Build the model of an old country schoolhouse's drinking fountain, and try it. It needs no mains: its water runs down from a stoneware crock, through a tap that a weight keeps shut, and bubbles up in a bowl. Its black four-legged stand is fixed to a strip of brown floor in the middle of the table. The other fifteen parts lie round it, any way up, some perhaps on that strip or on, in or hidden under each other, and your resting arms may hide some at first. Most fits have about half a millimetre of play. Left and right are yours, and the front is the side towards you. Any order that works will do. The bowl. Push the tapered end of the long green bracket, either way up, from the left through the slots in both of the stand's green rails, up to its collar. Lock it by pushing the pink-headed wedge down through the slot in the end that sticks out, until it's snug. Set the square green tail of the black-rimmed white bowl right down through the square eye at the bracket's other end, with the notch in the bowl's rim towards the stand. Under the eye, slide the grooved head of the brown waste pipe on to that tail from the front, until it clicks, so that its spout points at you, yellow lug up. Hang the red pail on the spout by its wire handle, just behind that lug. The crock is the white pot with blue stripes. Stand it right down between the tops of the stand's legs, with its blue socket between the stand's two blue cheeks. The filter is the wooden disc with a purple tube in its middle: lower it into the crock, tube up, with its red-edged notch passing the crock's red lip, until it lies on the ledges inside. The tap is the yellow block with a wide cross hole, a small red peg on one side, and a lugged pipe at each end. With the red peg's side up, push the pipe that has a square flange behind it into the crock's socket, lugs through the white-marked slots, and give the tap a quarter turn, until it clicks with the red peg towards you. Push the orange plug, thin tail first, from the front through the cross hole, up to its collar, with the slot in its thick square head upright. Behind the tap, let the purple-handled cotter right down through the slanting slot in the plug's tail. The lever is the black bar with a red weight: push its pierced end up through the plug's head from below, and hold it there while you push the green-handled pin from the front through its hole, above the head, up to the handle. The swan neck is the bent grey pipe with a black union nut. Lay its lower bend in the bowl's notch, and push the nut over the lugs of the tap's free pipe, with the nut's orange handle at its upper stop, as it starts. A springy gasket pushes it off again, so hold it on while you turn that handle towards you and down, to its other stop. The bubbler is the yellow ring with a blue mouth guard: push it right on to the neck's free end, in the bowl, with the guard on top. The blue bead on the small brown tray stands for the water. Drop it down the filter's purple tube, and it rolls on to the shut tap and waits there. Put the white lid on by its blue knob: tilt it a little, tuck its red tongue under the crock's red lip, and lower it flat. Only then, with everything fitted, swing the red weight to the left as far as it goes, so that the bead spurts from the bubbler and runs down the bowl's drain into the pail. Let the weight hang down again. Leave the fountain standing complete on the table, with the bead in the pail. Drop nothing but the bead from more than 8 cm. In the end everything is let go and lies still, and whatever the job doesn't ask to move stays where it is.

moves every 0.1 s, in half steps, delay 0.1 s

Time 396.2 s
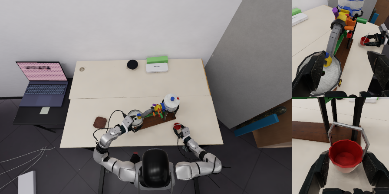C564 R548766317449527582585503552052e591723253 L486722313575539553560493420070e432723260

R418504460500488503490 L458532474499500507500
R421502462501488501490 L461532477500500508500
R421500465503490500490 L463534477500502508500
R423498469503490500490e490522518 L463536477500502511500
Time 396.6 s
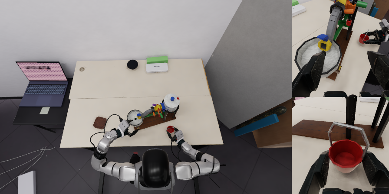C564 R538767312446526580583503555052e590726254 L480728308575543551559492420070e430725253

R421498471503490500490e487524521 L465536476500502511500
R425500469500490500490 L471536478498500510500
R427504468500492500490 L473534481498500510500
R430500474503492500490 L476536484497500508500
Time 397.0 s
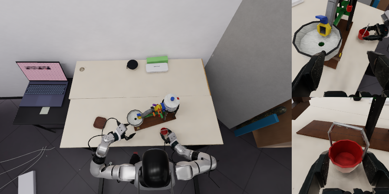C564 R526767309443525578581501559052e587731257 L475735304573548549559493419070e430726245

R430498477503492500490 L475538483496500510500
R435496479501490501490 L478538483497500508500
R435496479501490501490 L480538483497500508500
R438496480500492500490 L486536486497500508500
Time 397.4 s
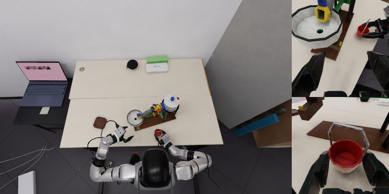C564 R514767307440524576579500562052e582737260 L471742301570553548559494420070e430727240

R437496481500492500490 L487536487496500507500
R442494481500490500490 L492538486493500507500
R444494482500490503490 L493542484493500507500
R446496482500492503490 L493540484493500507500
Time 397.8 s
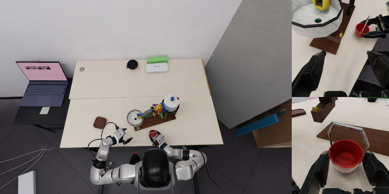C564 R506767305438525574577500564052e578741263 L470747300569556547559494420070e431728237

R446496482500492503490 L493540484493502507500
R451498484500492500490 L497536486493504507500
R452496485500492500490 L500534486491504506500
R453496487500492503490 L500532486491502506500
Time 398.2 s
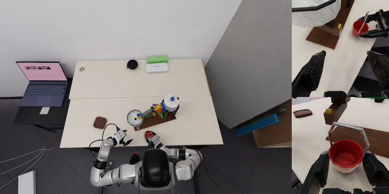C564 R498767304435525572575500567052e573745265 L470752298568559544558494419070e431729236

R456498487500492503490 L500532486491502506500
R459500490499494501490e472508519 L500524489494502506500
R459498490499494501490e472506519 L500516492
R461500488497494503490 L497510494
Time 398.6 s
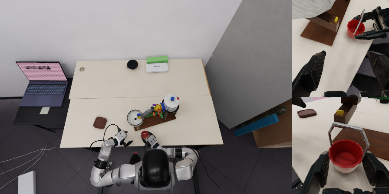C564 R492768304434525571573499568052e568747268 L470755297567562541557493418070e431729236

R465502487497494503490 L497508494
R473498490500494503490 L497506494
R476494493 L497506494
R476494495 L497504494
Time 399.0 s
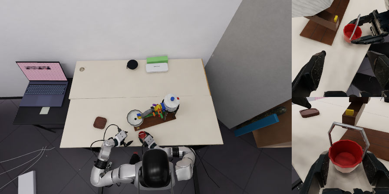C564 R488769304433526570572499569052e564747269 L470756296567562541557493418070e431729235

R475492497499496504490 L499502496
R477492500
R479490501
R479490501499496504490
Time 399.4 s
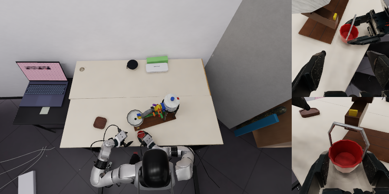C564 R486769305433526570572500569052e562748270 L470756296567563541557492418070e431728235

R483490497500496503490
R487490496
R489490491500496506490
R489488491500496506490
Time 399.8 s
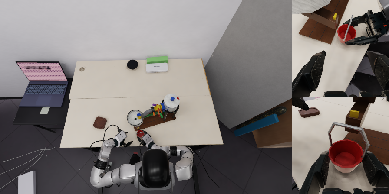C564 R485770306433527569572499570052e561748271 L470756296567563541557493418070e431728235

R489488491500496506490
R489488491500496506490
R492488491
R494492494
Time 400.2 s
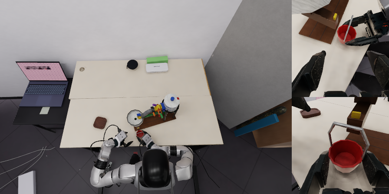C564 R484769305432526568571500570052e561748271 L470756296567563541557493418070e431728235

R496494496
hold
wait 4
R498500513
R498498524499500496490
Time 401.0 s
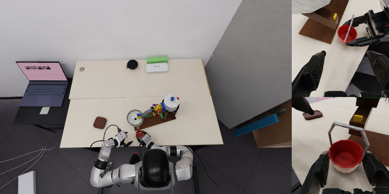C564 R483768305431525568570501571052e561747272 L470756296567563541557493418070e431728235

R495494535
R495494538
R495498527
R498500527
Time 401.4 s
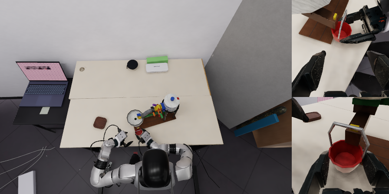C564 R482766310431526568570500571052e560746274 L470756296567563541557493418070e431728235

R497502525
R497500528
R498500521
R501506518
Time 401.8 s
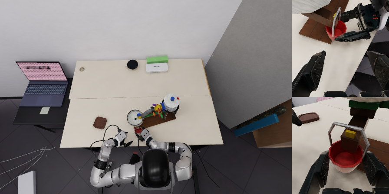C564 R481766313431526568570501571052e558746275 L470756296567563541557493418070e431728235

R500510517
R500508514
R500510511
R503512509
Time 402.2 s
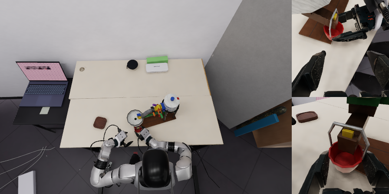C564 R481768314431527567570501571052e558746275 L470756296567563541557493418070e431728235

R501510507
R504508504
R501504504
R503502503
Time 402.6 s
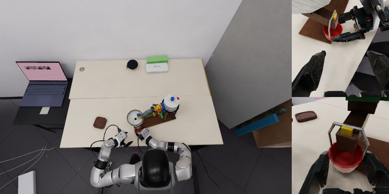C564 R481769314431526568570501571052e557746275 L470756296567563541557493418070e431728235

R504504504
R504502504
R503502503
R503502503
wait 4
R500502500
R500504500
R500502500500500500523
R499500499501498501523
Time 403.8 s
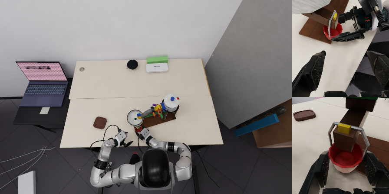C564 R482770315432527568571500571057e557746275 L470756296567563541557493418070e431728235

R499500499500498500516
hold
R510498490
R516494482
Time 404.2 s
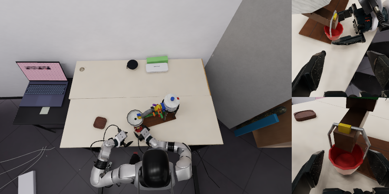C564 R482770315431527567570500571073e559746274 L470756296567563541557493418070e431728235

R527488468
R532486458
R532484458
R524486462
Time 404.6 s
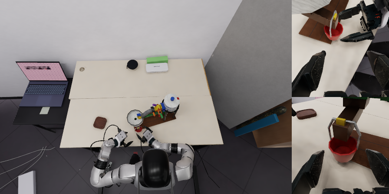C564 R488768310432527568570500571073e564745273 L470756296567563541557493418070e431728235

R526480483504504504465
R528476500507510507465
R544460522514520511477
R559446535518528513495
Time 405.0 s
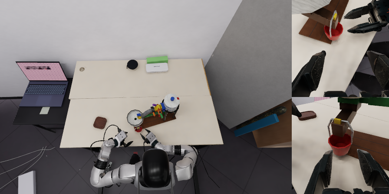C564 R493765309435523572574499567039e569744270 L470756296567563541557493418070e431728235

R573436540524534513500
R576434540525534514500
R580432539525536514500
R582432538525536514500
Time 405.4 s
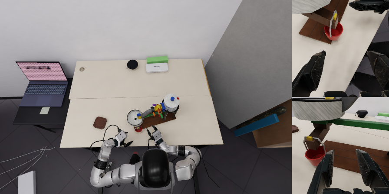C564 R508753318453506588588496548039e575742267 L470756296567563541557493418070e431728235

R580432536527534513500
R580434533525532512500e524478496
R563446525521526510500e518480499
R549458516515520507500
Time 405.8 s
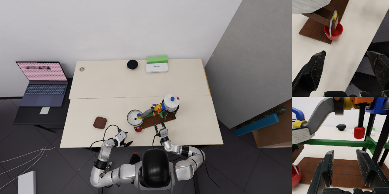C564 R520744323469493595595495531039e578739266 L470756296567563541557493418070e431728235

R524478507510510504500
R514486503506506503500
R503494500
hold
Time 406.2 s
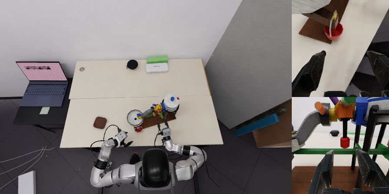C564 R523742324473489596596496527039e579738266 L470756296567563541557493418070e431728235

hold
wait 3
R497498520503496500500
R490494538506492503500
R488494548506494503500
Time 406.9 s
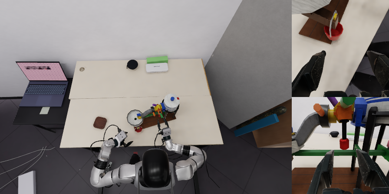C564 R522741326471486595596496529039e578738267 L470756296567563541557493418070e431728235

R490496547503496503500
R491498531499498507484
R493498518497500514484
R487498507493500527490
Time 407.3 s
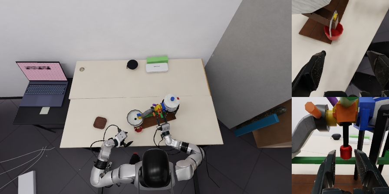C564 R520740332470484594595500531024e575739269 L470756296567563541557493418070e431728235

R486496503491500534500
R484498498487498538500
R484496498488498539500
R483494497487498541500
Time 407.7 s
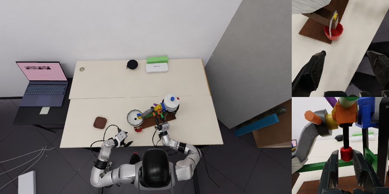C564 R517740331473484595593522530023e572743269 L470756296567563541557493418070e431728235

R483494497487500541500
R484492498487500541500
R484492498487498541500
R486492497487498541500
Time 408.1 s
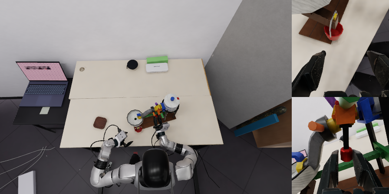C564 R514738331476485596584546528023e567747268 L470756296567563541557493418070e431728235

R484490496488498542500
R484488496488498542500
R484488496488498539500e474508505
R484488496488498539500e476506507
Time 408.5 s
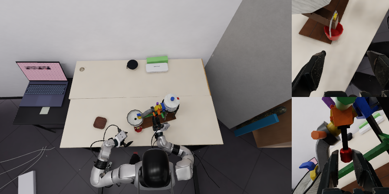C564 R512736330480486597570567524023e562749268 L470756296567563541557493418070e431728235

R483486494487496541500
R483488494490496535500
R486488497491496528500
R489488497494498523500
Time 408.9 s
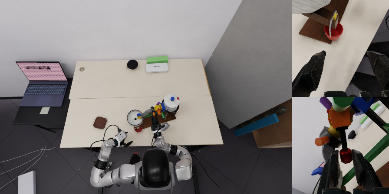C564 R510734329482488598554582519023e559751268 L470756296567563541557493418070e431728235

R490490496496498521500
R490490496496496518500
R492490497496496518500
R490490496496496518500
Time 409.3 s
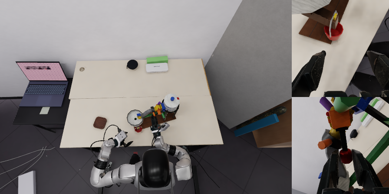C564 R510733329484490598546588516023e556751268 L470756296567563541557493418070e431728235

R490488496496496518500
R490492496498496513500
R492494497500496506500
R492496497
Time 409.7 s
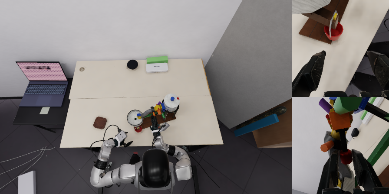C564 R509732329484490598539591515023e555752268 L470756296567563541557493418070e431728235

R492498497
R493498496
R493498496
R493498496
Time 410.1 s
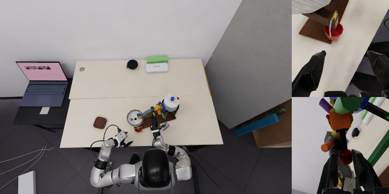C564 R509732329484490598538591515023e555752268 L470756296567563541557493418070e431728235

R494498497
R494500497
R496500499
hold
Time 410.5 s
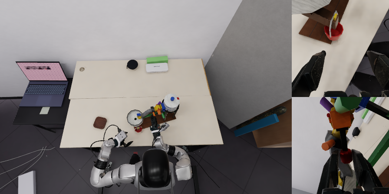C564 R509732329483490598538591516023e555752268 L470756296567563541557493418070e431728235

hold
hold
hold
hold
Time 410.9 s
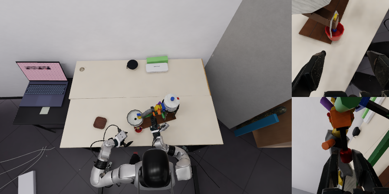C564 R509732329483490598538591516023e555752268 L470756296567563541557493418070e431728235

hold
hold
hold
hold
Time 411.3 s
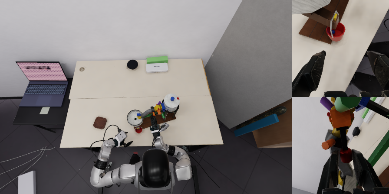C564 R509732329483490598538591516023e555752268 L470756296567563541557493418070e431728235

hold
hold
hold
hold
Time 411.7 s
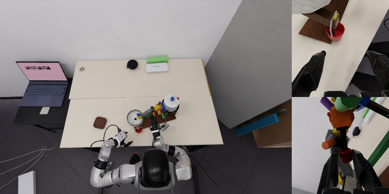C564 R508732329483490598537591516023e555752268 L470756296567563541557493418070e431728235

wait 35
R500498500499500504500
R500496500499500507500
R500496500497500508500
R500496500497500508500
R499494499498500510500
R499494499498500510500
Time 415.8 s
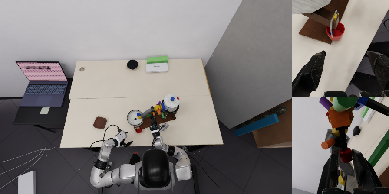C564 R508732329483491598534593514023e554752268 L470756296567563541557493418070e431728235

R499494499499500507500
R499496499
R499496499
R499496499
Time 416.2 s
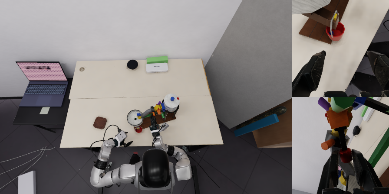C564 R508732329484492598531594513023e553752268 L470756296567563541557493418070e431728235

R499496499
R499496499
R499496499
R500496497
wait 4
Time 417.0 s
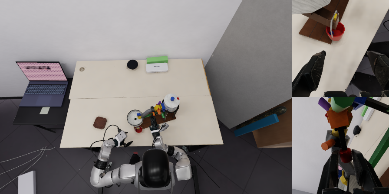C564 R508731329484492598531594513023e554752267 L470756296567563541557493418070e431728235

R501502501503500492500
R503504503506500486500
R506510503507502476500
R507514504509502469500
R510518504509504463500
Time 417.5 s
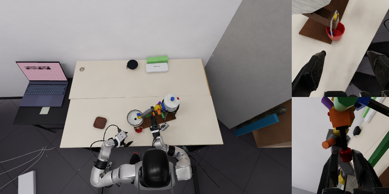C564 R508732329482489598541590518023e556751268 L470756296567563541557493418070e431728235

R513520507510504462500
R515522507510504462500
R517522509507504462500
R515520507507504462500
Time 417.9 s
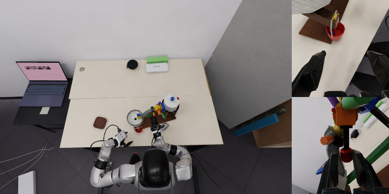C564 R509734329479486597559577524023e560750268 L470756296567563541557493418070e431728235

R517520509507506462500
R520520509507506462500
R523520512507506462500
R524518510509506463500
